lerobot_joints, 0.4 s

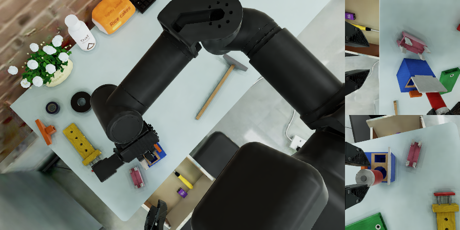R joints -94 -7 102 -96 -128 73 -39, 296 51 152, 1 1 -100, 98 -18 1, 33. L joints 51 92 -35 -137 85 -23 6, 131 165 71, 39 -61 -69, -5 -76 65, 42. Camera 199 22 998, 11 -12 -99, -73 -69 0
{"right_j1.pos": -93.6, "right_j2.pos": -7.0, "right_j3.pos": 102.0, "right_j4.pos": -96.4, "right_j5.pos": -127.7, "right_j6.pos": 72.6, "right_j7.pos": -38.7, "right_grip.pos": 30, "left_j1.pos": 51.2, "left_j2.pos": 92.1, "left_j3.pos": -34.8, "left_j4.pos": -136.6, "left_j5.pos": 85.1, "left_j6.pos": -23.2, "left_j7.pos": 5.8, "left_grip.pos": 39}

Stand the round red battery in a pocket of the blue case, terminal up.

{"right_j1.pos": -92.3, "right_j2.pos": -6.5, "right_j3.pos": 104.5, "right_j4.pos": -96.8, "right_j5.pos": -130.1, "right_j6.pos": 68.9, "right_j7.pos": -42.1, "right_grip.pos": 0, "left_j1.pos": 48.9, "left_j2.pos": 77.7, "left_j3.pos": -34.3, "left_j4.pos": -131.3, "left_j5.pos": 75.9, "left_j6.pos": -11.5, "left_j7.pos": 14.8, "left_grip.pos": 38}
